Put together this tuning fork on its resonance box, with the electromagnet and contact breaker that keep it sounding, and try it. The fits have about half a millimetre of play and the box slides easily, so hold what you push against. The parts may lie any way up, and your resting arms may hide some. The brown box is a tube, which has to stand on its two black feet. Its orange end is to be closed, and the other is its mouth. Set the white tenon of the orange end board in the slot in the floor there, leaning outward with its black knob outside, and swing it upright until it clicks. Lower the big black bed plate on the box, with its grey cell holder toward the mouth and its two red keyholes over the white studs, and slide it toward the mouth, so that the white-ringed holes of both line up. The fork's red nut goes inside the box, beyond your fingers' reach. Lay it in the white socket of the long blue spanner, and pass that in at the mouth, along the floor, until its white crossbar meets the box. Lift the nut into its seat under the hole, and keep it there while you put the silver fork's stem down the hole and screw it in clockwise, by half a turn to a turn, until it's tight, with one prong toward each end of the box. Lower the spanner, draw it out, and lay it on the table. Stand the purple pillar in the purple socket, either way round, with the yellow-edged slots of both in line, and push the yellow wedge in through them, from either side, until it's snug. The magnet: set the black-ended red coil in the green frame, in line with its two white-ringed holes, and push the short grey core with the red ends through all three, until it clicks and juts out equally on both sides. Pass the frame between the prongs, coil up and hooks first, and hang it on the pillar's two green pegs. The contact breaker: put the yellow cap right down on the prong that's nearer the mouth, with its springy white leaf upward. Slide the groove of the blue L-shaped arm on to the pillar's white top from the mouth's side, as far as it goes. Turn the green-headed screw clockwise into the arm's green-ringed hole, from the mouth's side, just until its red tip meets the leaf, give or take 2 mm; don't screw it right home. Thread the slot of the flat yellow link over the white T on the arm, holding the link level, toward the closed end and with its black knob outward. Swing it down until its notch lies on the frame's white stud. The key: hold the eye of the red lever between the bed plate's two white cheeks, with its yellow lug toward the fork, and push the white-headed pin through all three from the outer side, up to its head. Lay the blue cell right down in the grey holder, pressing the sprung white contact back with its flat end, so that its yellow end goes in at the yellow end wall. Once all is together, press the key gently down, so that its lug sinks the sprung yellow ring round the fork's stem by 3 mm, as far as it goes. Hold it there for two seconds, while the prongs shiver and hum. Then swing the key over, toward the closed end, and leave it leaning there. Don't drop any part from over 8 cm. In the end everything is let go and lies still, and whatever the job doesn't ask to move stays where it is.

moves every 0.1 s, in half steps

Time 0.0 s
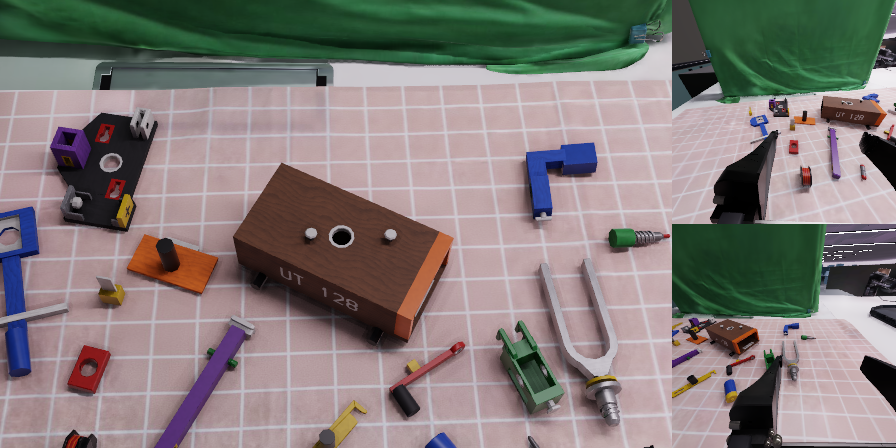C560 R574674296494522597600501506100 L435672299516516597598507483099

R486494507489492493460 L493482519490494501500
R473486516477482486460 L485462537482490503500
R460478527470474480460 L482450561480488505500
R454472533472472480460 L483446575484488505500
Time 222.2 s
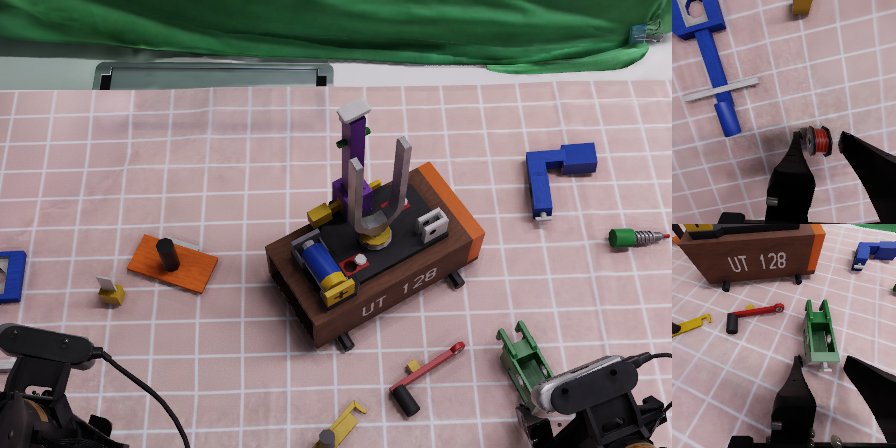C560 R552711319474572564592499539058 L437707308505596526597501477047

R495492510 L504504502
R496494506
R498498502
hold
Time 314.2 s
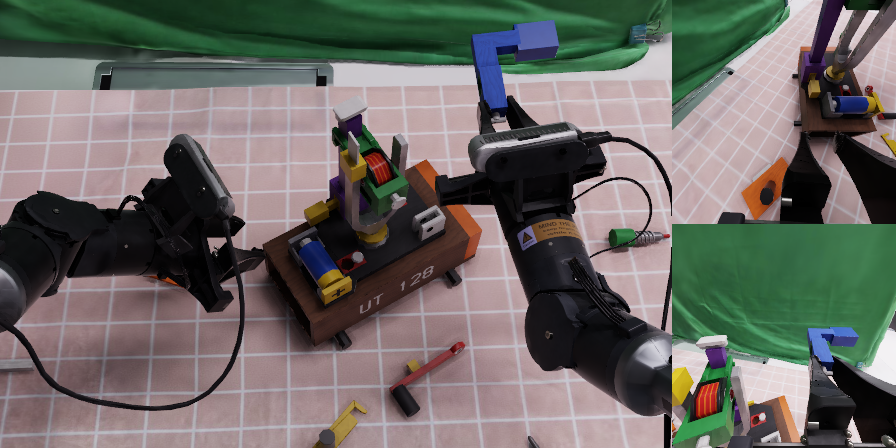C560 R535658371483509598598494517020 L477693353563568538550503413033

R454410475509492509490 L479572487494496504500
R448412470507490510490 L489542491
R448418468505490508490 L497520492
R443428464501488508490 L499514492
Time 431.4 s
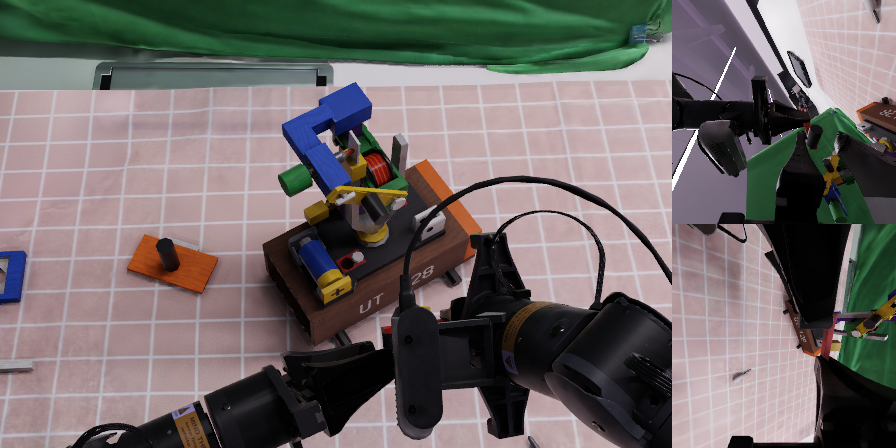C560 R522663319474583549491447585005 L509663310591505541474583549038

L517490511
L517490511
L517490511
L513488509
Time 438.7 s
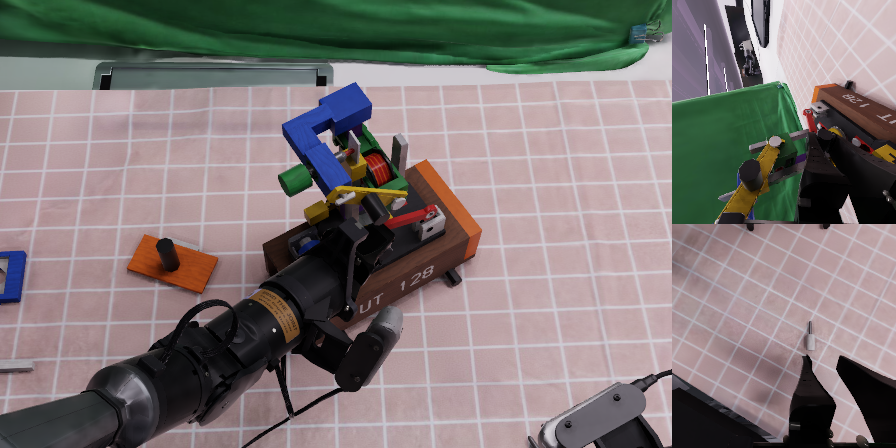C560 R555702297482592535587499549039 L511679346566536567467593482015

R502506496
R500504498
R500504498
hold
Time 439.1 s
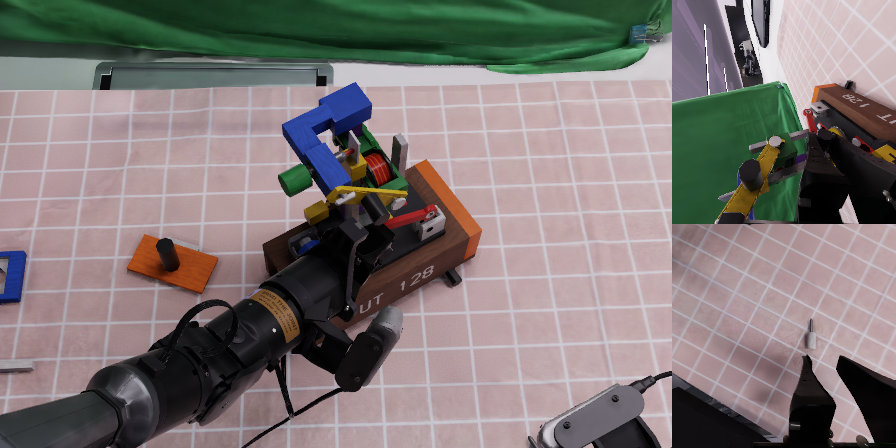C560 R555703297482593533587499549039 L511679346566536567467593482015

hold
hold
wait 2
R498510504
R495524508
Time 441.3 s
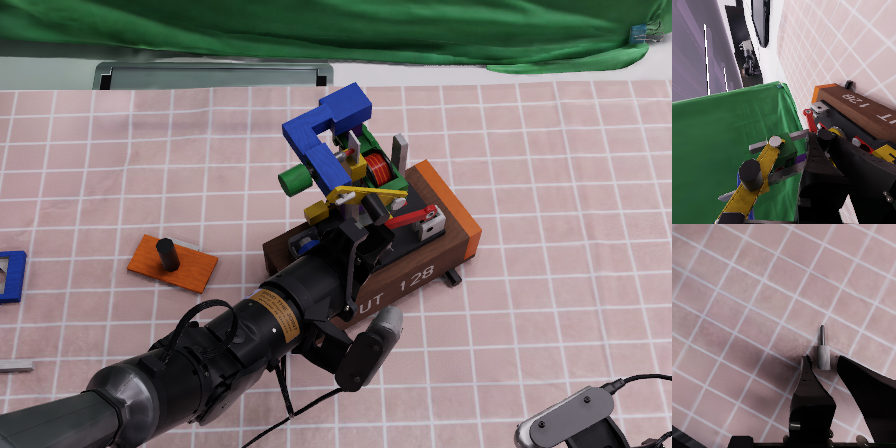C560 R552715301481592533587500549039 L511679346566536567467593482015

R500500500500498498461
R500500500500498498461
R500500500500500500477
R500500500500500500490
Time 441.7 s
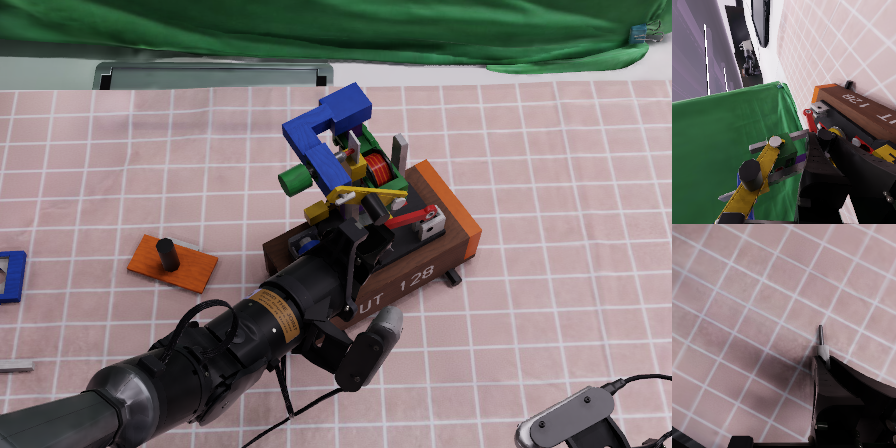C560 R553715301482593533587499549012 L511679346566536567467593482015

R500500500500500500490
R500500500500500500490
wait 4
R500492500
R500482500
R500474500
R498468502
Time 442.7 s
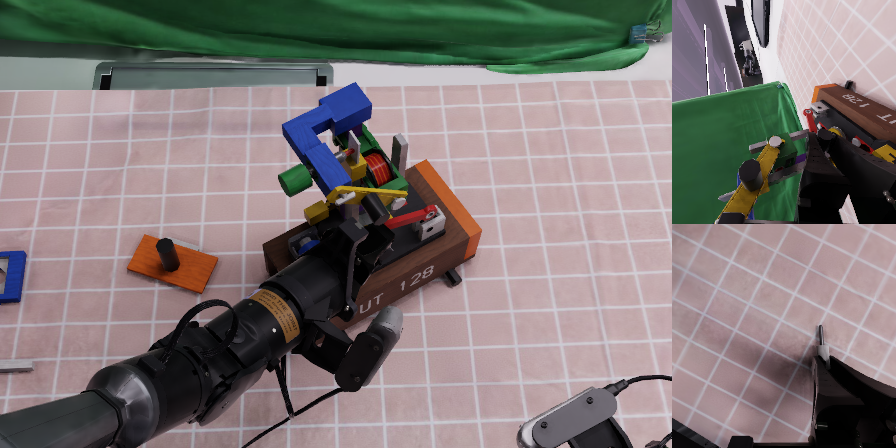C560 R553713300482593532587500549012 L511679346566536567467593482015

R498464506
R498464506
R498472506
R498480506
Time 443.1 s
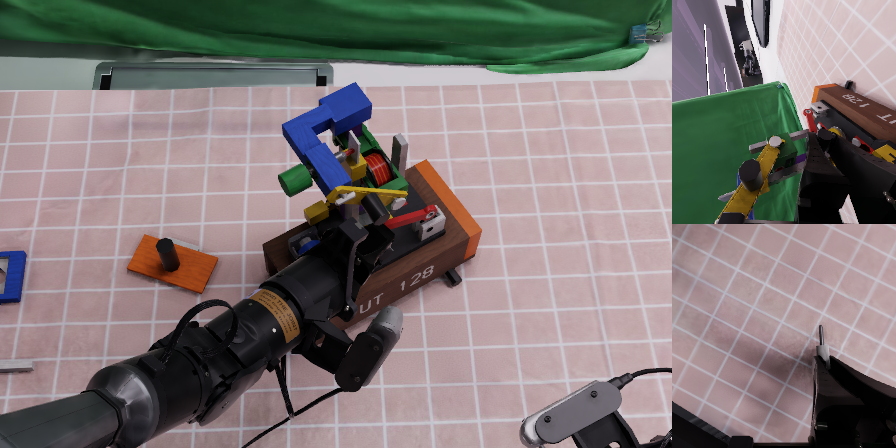C560 R553710300482593532587500549012 L511679346566536567467593482015

R498486506
R498486506
R499486508
R499488508
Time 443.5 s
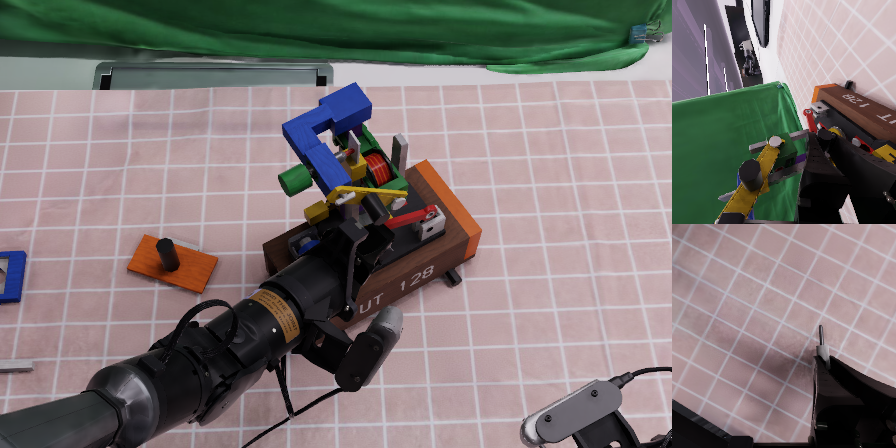C560 R553709300482593532587500549012 L511679346566536567467593482015

R498490506
R500494504
hold
hold
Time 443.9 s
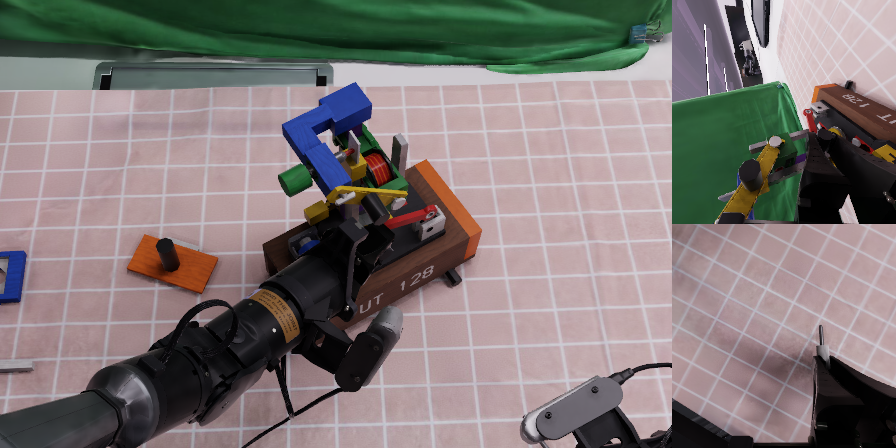C560 R553708300482593533587500549012 L511679346566536567467593482015

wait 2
R486490525496504506490
R474480550491506513490
R468480556489508515490
R464482557487506519490
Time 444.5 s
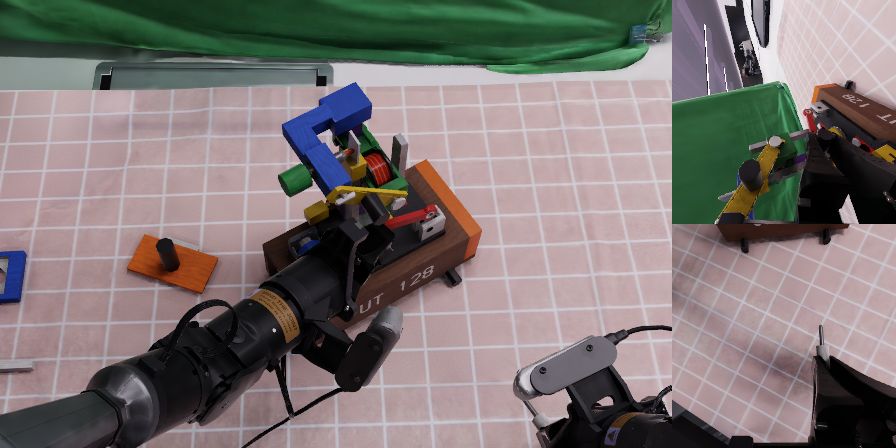C560 R549704309477592532588506546012 L511679346566536567467593482015

R462482557486506521490
R466484551487504519490
R464482555489502521490
R462480557492500523490
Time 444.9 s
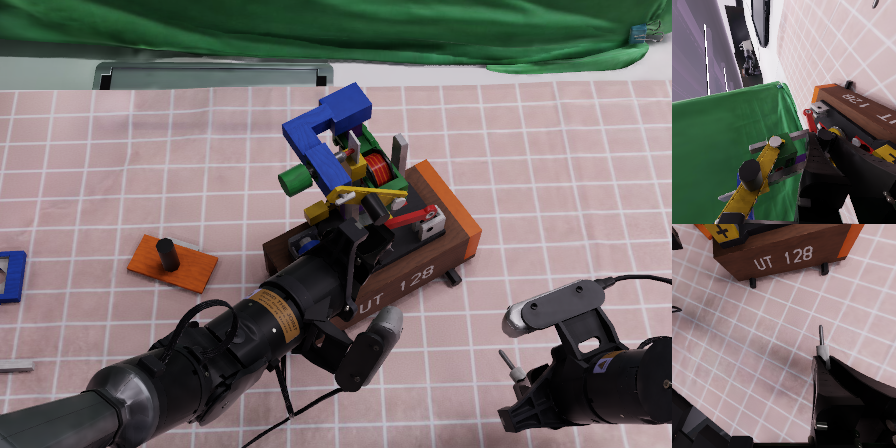C560 R544700319468591528588517544012 L511679346566536567467593482015

R464482553493500521490
R462480555496498522490
R462482555498496522490
R464482553498496522490
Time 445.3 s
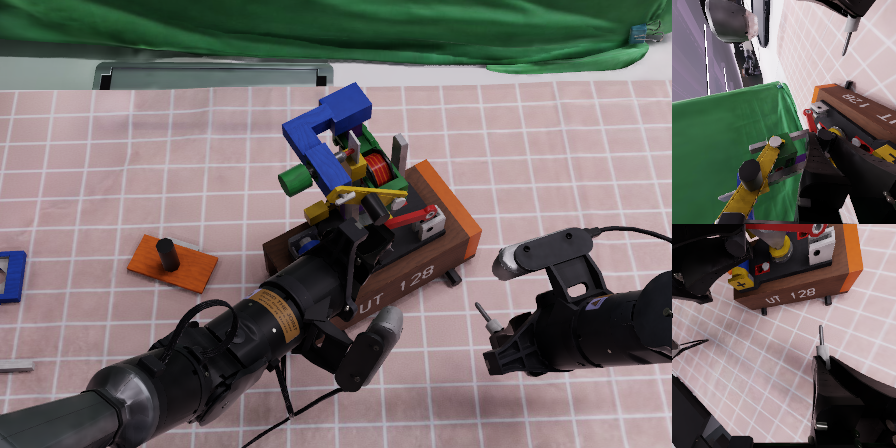C560 R538696329458586528585528544012 L511679346566536567467593482015

R472490534497498516490
R478494528497498514490
R480496524499496512490
R482496525499496512490
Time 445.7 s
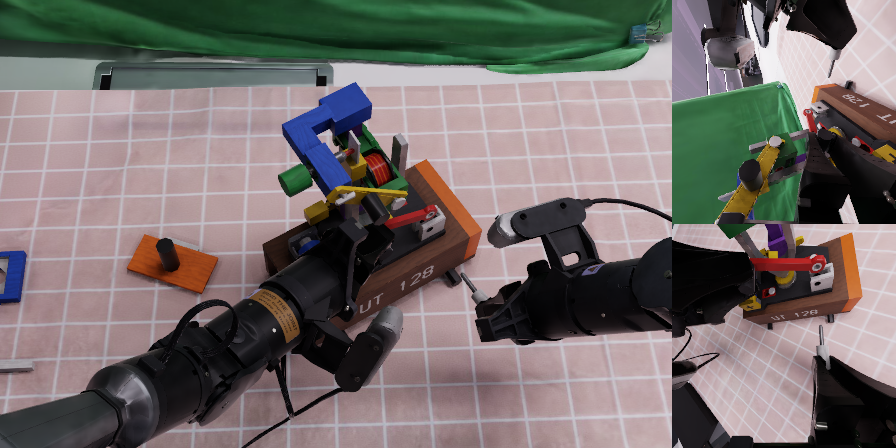C560 R535693335451583528583533546012 L511679346566536567467593482015

R484498523499498510490
R485500519499498510490
R487500515499498508490
R487500515499498508490
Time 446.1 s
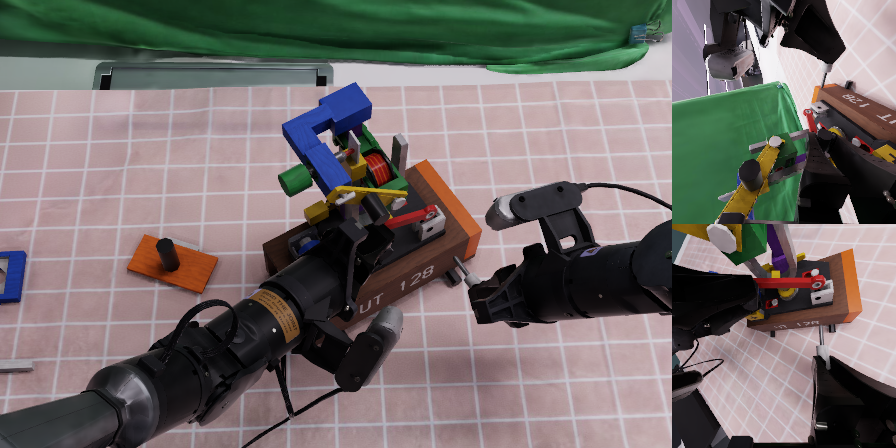C560 R534692339448581528581536547012 L511679346566536567467593482015

R487500515499500508490
R489500515499500508490
R491504509496500506490
R492506505
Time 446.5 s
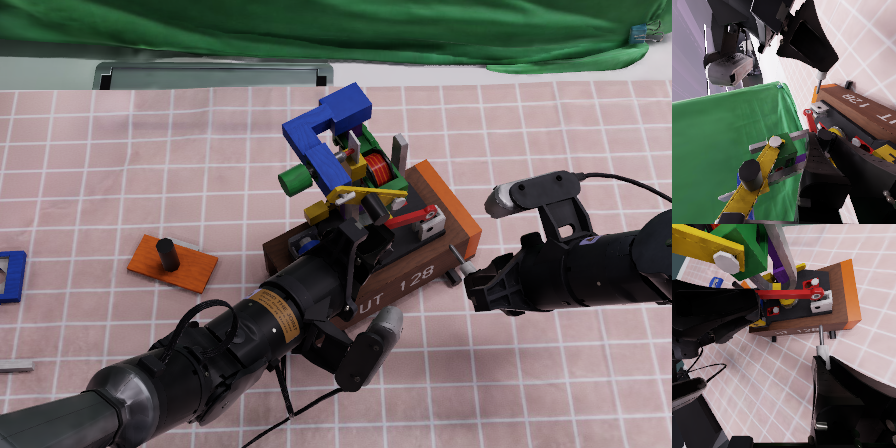C560 R533691341446579529580538547012 L511679346566536567467593482015

R494506500
R494506498
R494508498
R496506500
R496506498
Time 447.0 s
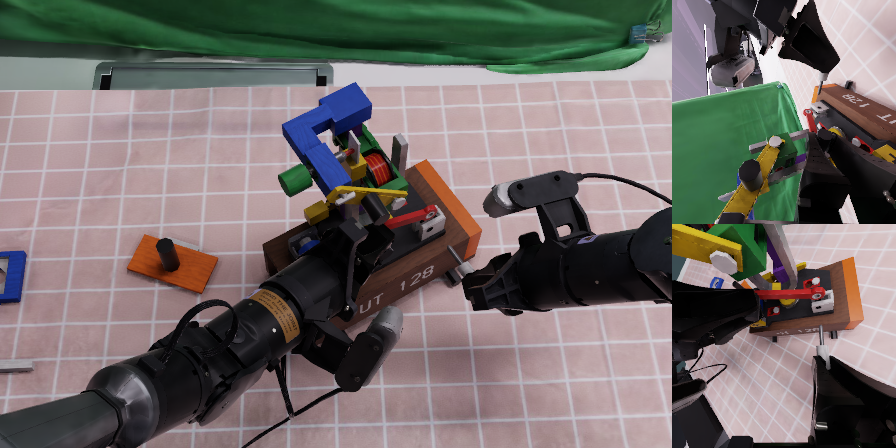C560 R532692341445579528580539546012 L511679346566536567467593482015

R496504498
hold
hold
hold
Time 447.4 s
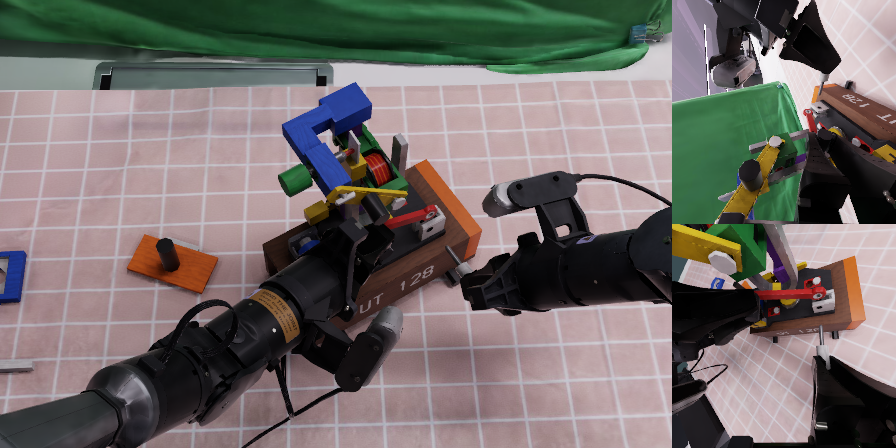C560 R532692341445579528579539546012 L511679346566536567467593482015

hold
L498500502
L498504502
L498502502
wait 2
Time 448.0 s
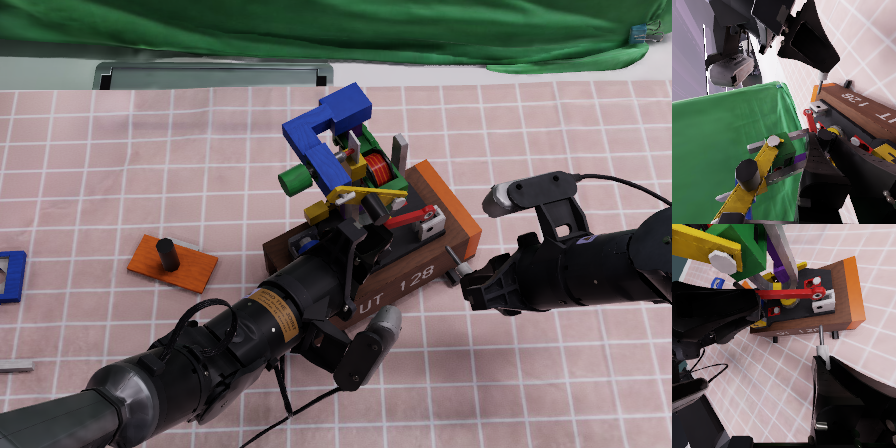C560 R532692341445579528579539546012 L510680346565536566467593482015

hold
L502500500
L502502498
L502504498
L502504498
L502504498
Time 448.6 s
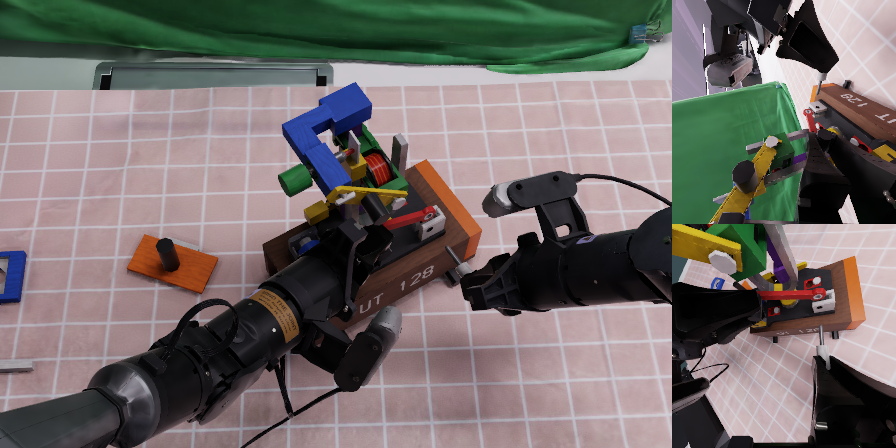C560 R532692341445579528579539546012 L510680346565536566467593482015

L502508498
L500510500
L500510498
L498508498
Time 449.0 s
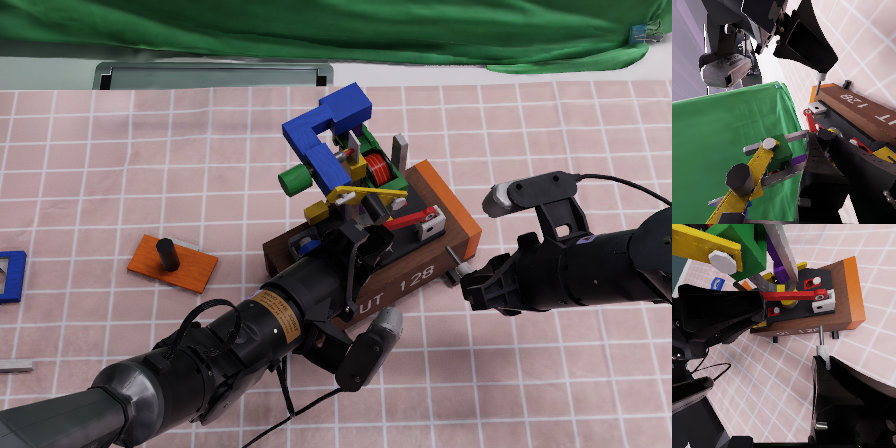C560 R532692341445579528579539546012 L511681346566536566467593482015

L498506496
L498506496
L498506496
L498506496
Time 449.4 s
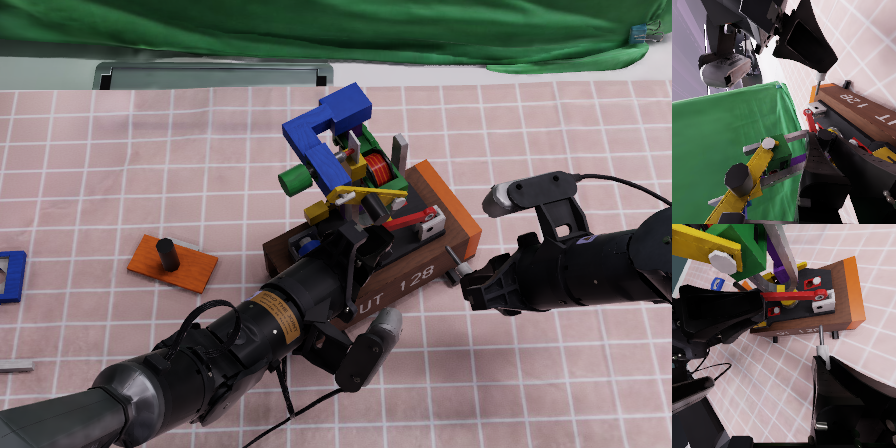C560 R532692341445579528579539546012 L511681346566536567467593483015

L498504498
L500504498
hold
hold
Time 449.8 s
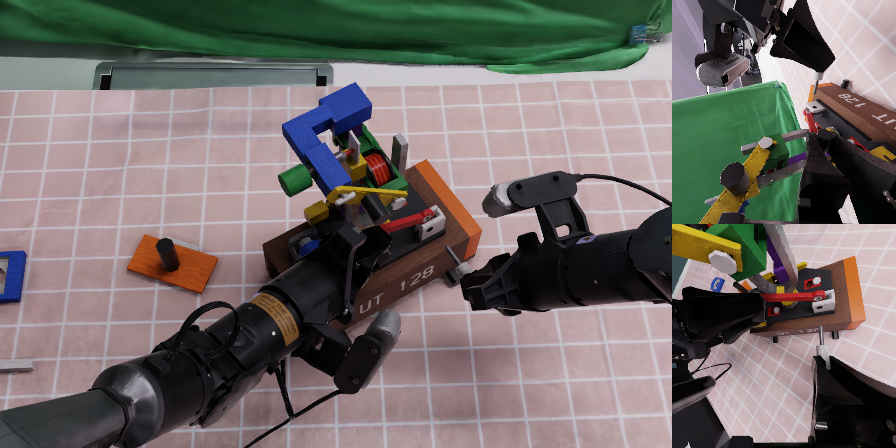C560 R532692341445579528579539546012 L510682346565536567467593482015

hold
L500504500
L500508500
L500514502
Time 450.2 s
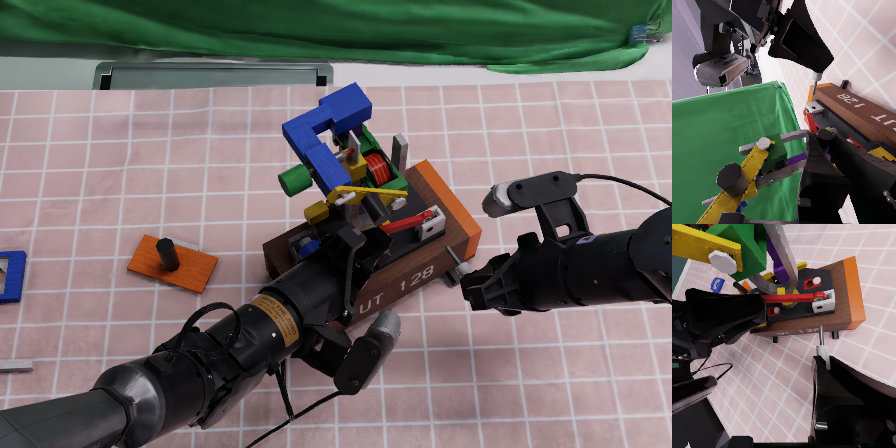C560 R532692341445579528579539546012 L510683346565536567467593482015

L498514502
L498512502
L498512500
L498508500
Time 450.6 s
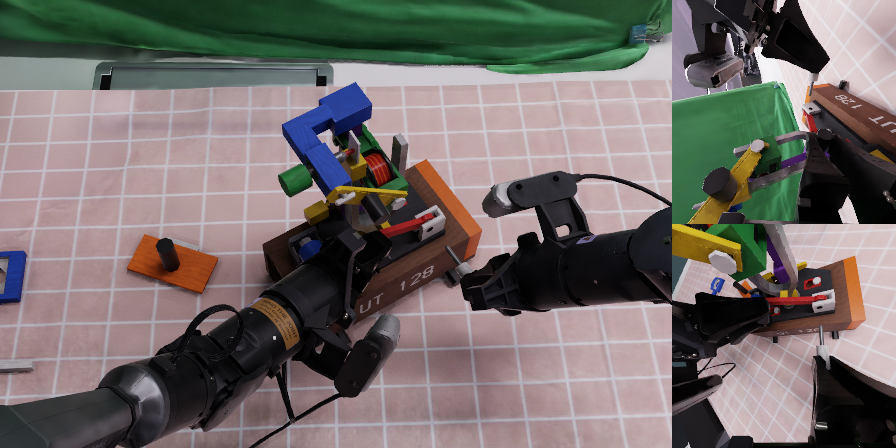C560 R532692341445579528579539546012 L510684346566535567467593482015

L498506500
hold
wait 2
R495504508
R491506515502500500490
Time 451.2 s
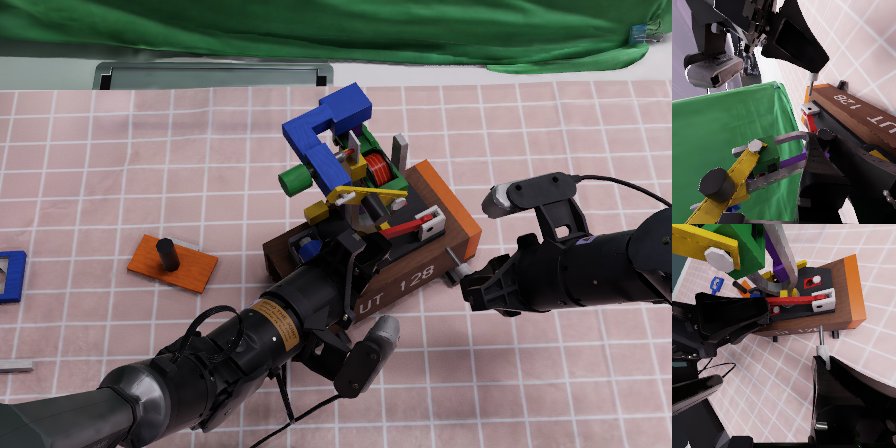C560 R532693341445579527579540546012 L510685346566536567467593482015

R489506519 L500504500
R488500523 L500504500
R488496525508500499490
R490494527508500499490
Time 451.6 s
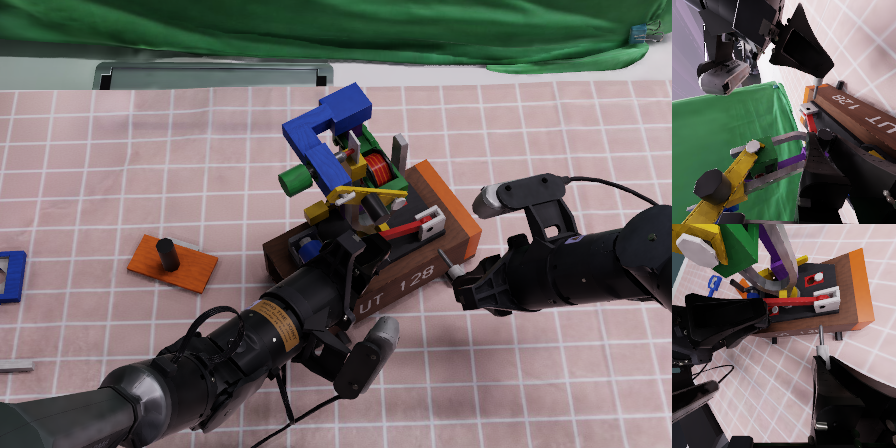C560 R530695342445579526579540546012 L510685346565536567467593482015

R488492527506500500490
R490490525
R493488519
R497490514
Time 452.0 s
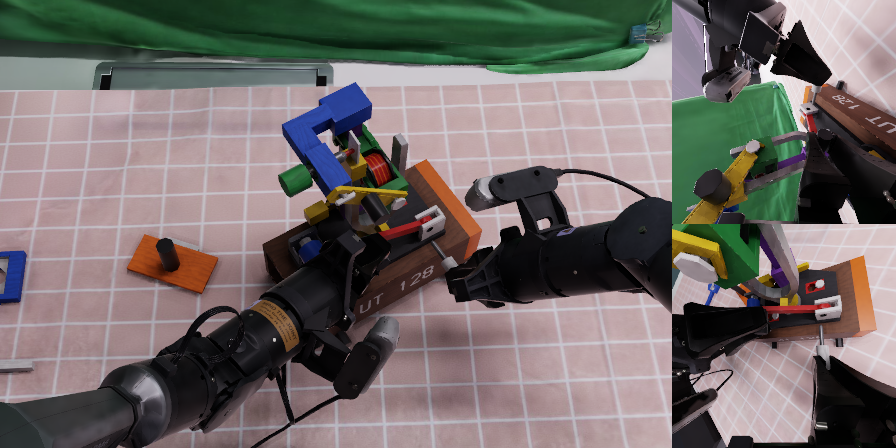C560 R529695344445579527579540546012 L510685346565536567467593482015

R499490512
R499490510
R499490510
R499494508
